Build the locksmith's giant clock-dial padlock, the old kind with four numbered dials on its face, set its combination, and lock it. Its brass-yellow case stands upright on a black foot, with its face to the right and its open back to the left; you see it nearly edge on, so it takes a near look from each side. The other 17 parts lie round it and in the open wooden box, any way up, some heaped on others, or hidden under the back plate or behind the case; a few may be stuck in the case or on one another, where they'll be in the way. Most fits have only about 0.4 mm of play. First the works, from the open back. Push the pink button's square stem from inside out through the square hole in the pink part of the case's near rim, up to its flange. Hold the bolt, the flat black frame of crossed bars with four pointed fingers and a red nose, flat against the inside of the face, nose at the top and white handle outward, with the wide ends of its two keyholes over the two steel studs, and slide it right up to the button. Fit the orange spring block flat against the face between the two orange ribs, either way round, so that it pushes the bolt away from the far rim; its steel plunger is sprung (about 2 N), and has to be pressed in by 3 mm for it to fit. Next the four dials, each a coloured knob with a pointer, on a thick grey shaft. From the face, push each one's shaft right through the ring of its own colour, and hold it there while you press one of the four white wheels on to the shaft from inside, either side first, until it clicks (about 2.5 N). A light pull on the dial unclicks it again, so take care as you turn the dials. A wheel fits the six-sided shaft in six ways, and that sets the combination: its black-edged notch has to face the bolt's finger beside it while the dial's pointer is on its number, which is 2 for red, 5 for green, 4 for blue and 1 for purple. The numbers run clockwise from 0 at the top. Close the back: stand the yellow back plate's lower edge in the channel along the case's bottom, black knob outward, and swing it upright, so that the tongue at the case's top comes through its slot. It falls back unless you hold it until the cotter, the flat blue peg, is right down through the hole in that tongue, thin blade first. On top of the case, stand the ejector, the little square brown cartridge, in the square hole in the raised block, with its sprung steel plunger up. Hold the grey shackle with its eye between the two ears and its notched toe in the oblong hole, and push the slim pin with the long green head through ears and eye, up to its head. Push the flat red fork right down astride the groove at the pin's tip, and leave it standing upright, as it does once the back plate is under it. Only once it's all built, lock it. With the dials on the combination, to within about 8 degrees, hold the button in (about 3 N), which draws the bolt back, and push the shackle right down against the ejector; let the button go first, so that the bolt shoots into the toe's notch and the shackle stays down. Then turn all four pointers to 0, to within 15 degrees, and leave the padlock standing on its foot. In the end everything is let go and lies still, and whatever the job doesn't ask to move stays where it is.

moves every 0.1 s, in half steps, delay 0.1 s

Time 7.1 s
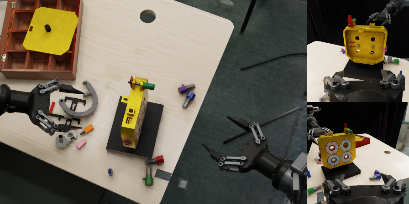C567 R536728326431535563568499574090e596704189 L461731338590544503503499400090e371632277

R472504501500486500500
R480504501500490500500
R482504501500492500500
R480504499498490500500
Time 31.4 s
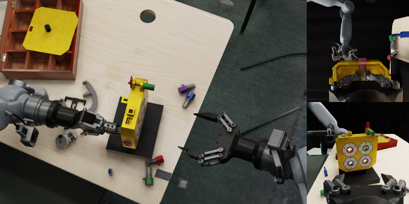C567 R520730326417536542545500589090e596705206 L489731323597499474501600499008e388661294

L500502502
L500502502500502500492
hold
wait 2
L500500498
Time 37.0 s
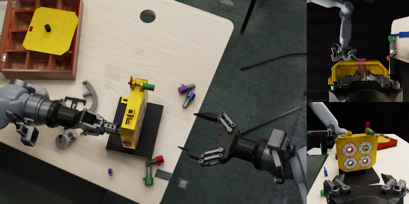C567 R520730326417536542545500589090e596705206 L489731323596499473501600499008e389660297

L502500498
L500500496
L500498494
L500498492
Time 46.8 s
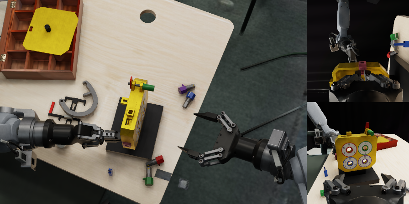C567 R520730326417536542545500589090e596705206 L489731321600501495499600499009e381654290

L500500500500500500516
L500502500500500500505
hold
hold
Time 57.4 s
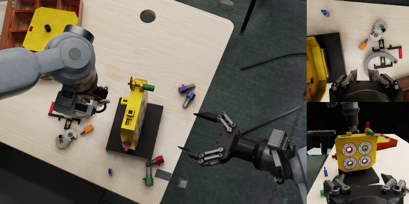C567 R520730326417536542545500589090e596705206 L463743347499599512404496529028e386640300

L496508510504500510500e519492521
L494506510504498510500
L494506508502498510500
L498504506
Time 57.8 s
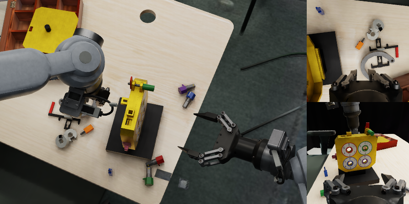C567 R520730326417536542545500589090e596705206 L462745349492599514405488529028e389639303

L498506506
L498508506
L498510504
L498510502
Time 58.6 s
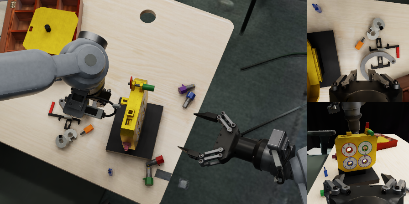C567 R520730326417536542545500589090e596705206 L462748349491599514405487529028e391639305

L498504504
L500502504
hold
hold
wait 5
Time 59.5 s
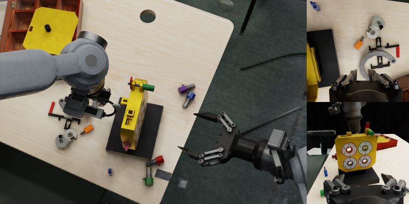C567 R520730326417536542545500589090e596705206 L461749350490599514405487528028e392639305

L500506502
L500512502
L498516500500502502500
L498514500
L500512500498500502500
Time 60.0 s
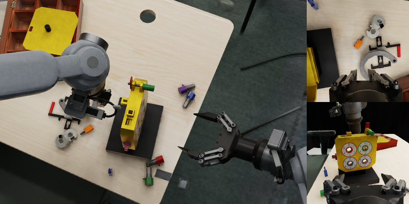C567 R520730326417536542545500589090e596705206 L462751351490598515405486529028e393639306

L498510500
L498508500
L496508500e508490508
L498510500e508490510
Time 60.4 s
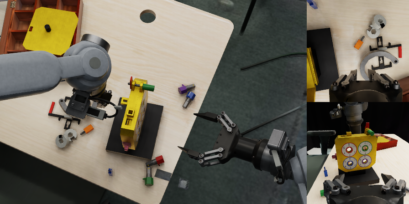C567 R520730326417536542545500589090e596705206 L461753351489598514405486529028e394640307

L498508502
L498508502
L500508502
L498510502
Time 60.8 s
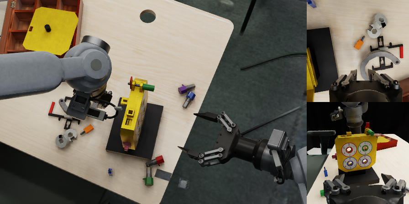C567 R520730326417536542545500589090e596705206 L461755351489598514405486529028e395639308

L498510500
L498510500
L498510500
L498506500e506492508
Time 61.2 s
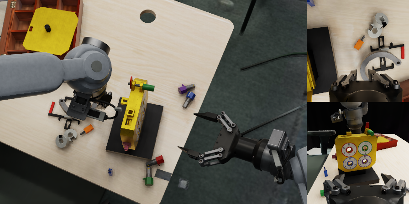C567 R520730326417536542545500589090e596705206 L461756351489598514405486529028e395639308

Le506490506
L500498502500502502472
L500498500500502502472
L500500500500500500482
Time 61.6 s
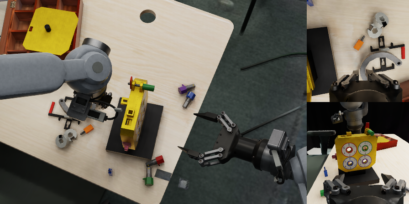C567 R520730326417536542545500589090e596705206 L461757351489598514406485529016e396638309

L498500500500500500487
L500498500500500500487
L500498500500500500487
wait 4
L500478500
L500458500
L513448513498494492490
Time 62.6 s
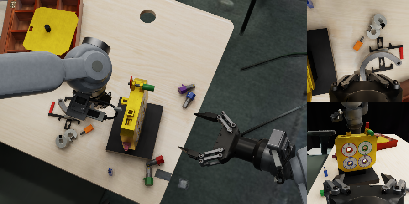C567 R520730326417536542545500589090e596705206 L460755351488598513406485529013e395637309

L521448523495490486490
L528442543493484480490
L536438552491482476490
L530456549495486484490
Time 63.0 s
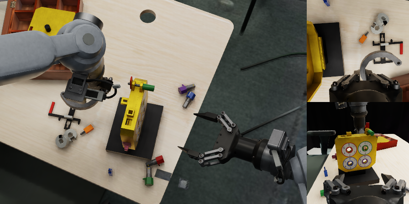C567 R520730326417536542545500589090e596705206 L465744355498600507403497522013e394634307

L524476535498490490490
L523488519496494494490
L521488521498494494490
L523492517500494494490
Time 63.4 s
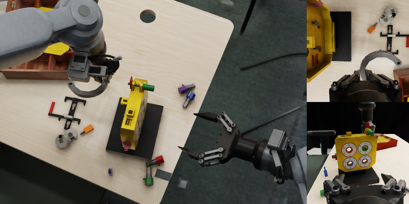C567 R520730326417536542545500589090e596705206 L470739360505600504401504516013e396633309

L527496515500494494490
L531500513500494496490
L531500513498494496490
L529500513498494496490
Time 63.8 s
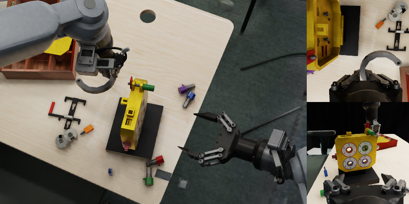C567 R520730326417536542545500589090e596705206 L476739363508600503401508512013e398633311

L517500511
L516504507
L522508507502496498490e519492513
L530510507e523492515
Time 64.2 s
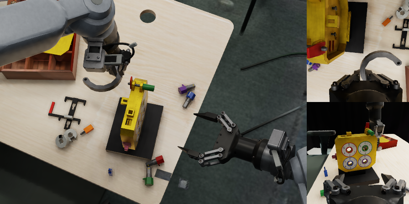C567 R520730326417536542545500589090e596705206 L481739365510599504401510508013e402633314

L526508507502496500490
L528508509
L528510507500496498490
L528510507502494498490
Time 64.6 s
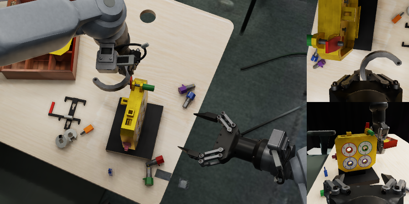C567 R520730326417536542545500589090e596705206 L486740366511599505401510507013e406633316

L518506505
L520506503
L524508507504498502490
L530510507
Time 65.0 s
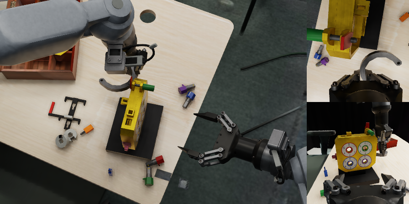C567 R520730326417536542545500589090e596705206 L491742367511599507401510504013e409634318

L528512503504498502490
L526512505506498502490
L528512505506498502490
L528512503504498502490
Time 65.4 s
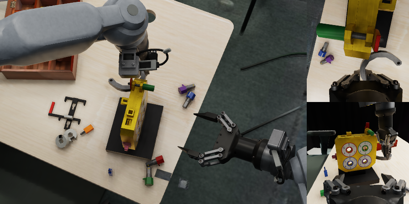C567 R520730326417536542545500589090e596705206 L496744368509599510400509503013e414635320

L522510503
L522510505506498504490
L524512507508498506490
L528514503506500504490
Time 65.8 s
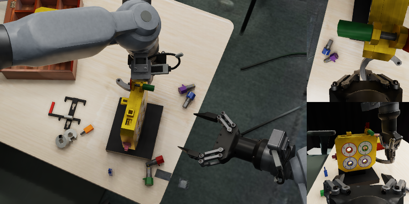C567 R520730326417536542545500589090e596705206 L500746369507599514400507502013e418636322

L524516503506500504490
L522514505506500506490
L522512503506500504490
L520510505506498504490e520518505
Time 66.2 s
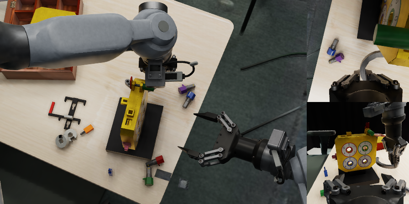C567 R520730326417536542545500589090e596705206 L507748370504598519400504502013e425638324

L514512503e518518503
L518512499502500502490
L512510503504500502490
L512512501
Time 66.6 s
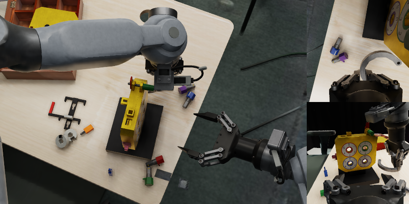C567 R520730326417536542545500589090e596705206 L509750371503598522400502502013e428640325

L508512502504500502490
L508512504
L508510500
L508510502502500502490
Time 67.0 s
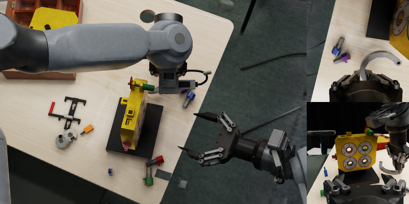C567 R520730326417536542545500589090e596705206 L511752371502597524400501502013e430641326

L504506502
L502508500
L500510500
L500514500
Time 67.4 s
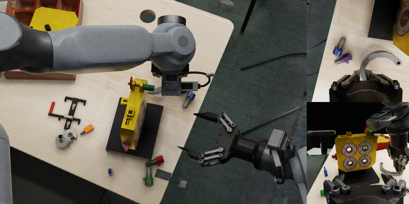C567 R520730326417536542545500589090e596705206 L512753371501597524400500502013e432642326

L502514500
L500512502
L500510502
L500512500
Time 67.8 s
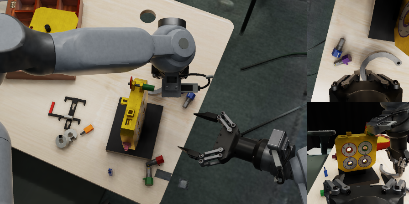C567 R520730326417536542545500589090e596705206 L512755371501597524400500502013e433643326

L500512500
L502510500
L502504502
hold
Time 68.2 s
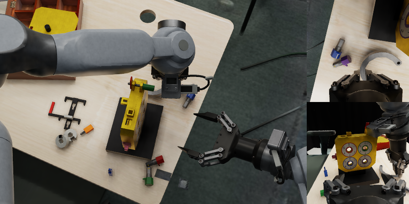C567 R520730326417536542545500589090e596705206 L512757371501597524400500502013e433643326

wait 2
L500504500
L500508500
L500510498
L500510498
L500506500
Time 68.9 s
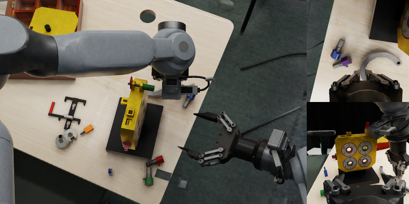C567 R520730326417536542545500589090e596705206 L512758371501597525400500502013e433644326

hold
L500500500
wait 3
L500500500500500500514
L500500500500500500513
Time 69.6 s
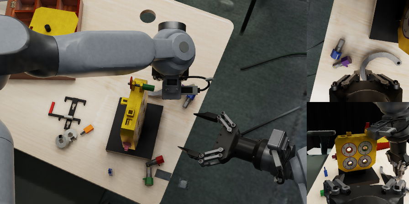C567 R520730326417536542545500589090e596705206 L512758371501597525400500502014e434644326

L500500500500500500511
hold
hold
hold
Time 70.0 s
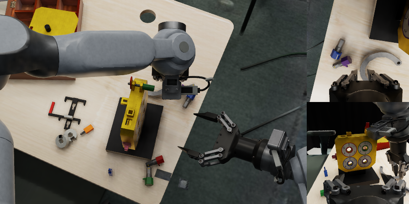C567 R520730326417536542545500589090e596705206 L512758371501597525400500502025e433644326

hold
L498484496
L498466492
L488462499500494498500
L478470505498490498500
L468482507498488500500
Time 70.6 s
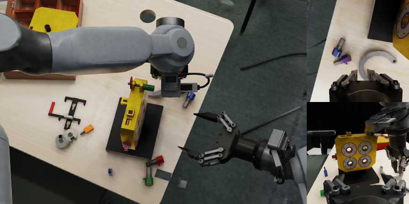C567 R520730326417536542545500589090e596705206 L510753371501597524400501499025e431642326

L474488509498488498500
L474490509498488498500
L472490511498486498500
L472490511500486498500e478508493
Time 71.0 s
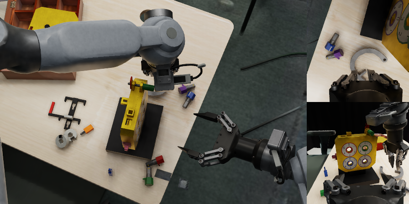C567 R520730326417536542545500589090e596705206 L504751372499597522400502491025e427641325

L476492511500488498500e480510493
L476496507498490498500
L474494507498488500500
L470492511498486500500
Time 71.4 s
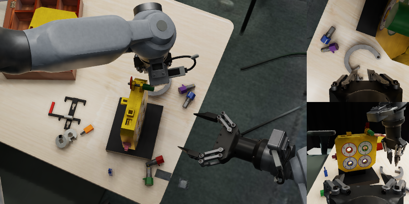C567 R520730326417536542545500589090e596705206 L500750374499598522402503482025e423642323

L472492511498488498500
L471492513498486498500
L471492513498486498500
L482494509500492500500
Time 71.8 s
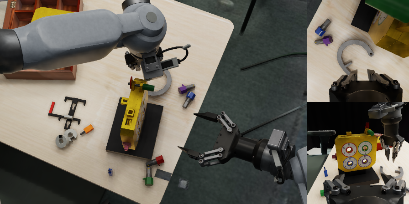C567 R520730326417536542545500589090e596705206 L494749376498598520404503473025e420641322

L480494509500492500500
L478494509498490498500
L471492513498486498500
L471492515498486498500e484508491
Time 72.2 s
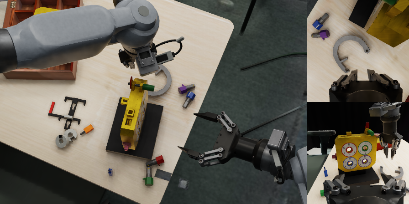C567 R520730326417536542545500589090e596705206 L490748377497598518406504467025e418641321

L473492513498486498500e484510491
L470494511498486500500
L482496507500492500500
L482496507500492498500
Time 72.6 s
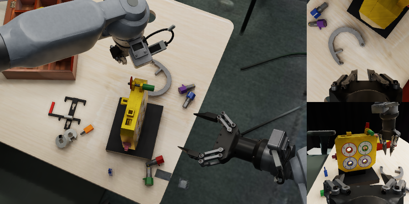C567 R520730326417536542545500589090e596705206 L485746380496598517409504459025e415642320

L476494509498490498500
L472494509498488498500
L470494511498486500500
L470494511498486500500
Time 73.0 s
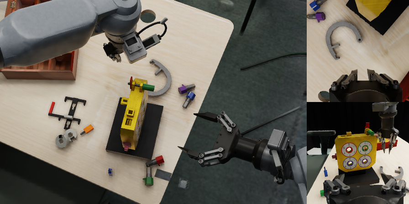C567 R520730326417536542545500589090e596705206 L480746381496599516412504452025e413642319

L471492513498488498500
L480494509498492498500
L480494509500492500500
L478492509498490498500
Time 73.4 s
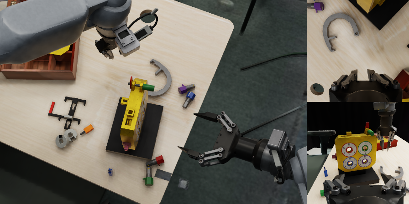C567 R520730326417536542545500589090e596705206 L476745383496599514416504446025e411641318

L470492511498486498500
L469490515498486500500
L472492511498486500500
L473490513500486498500
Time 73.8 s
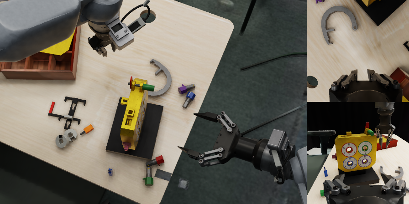C567 R520730326417536542545500589090e596705206 L470744385495599512422504438025e409641317

L480494509500492498500
L480494509498492498500
L478492509498490498500
L471492513498486500500
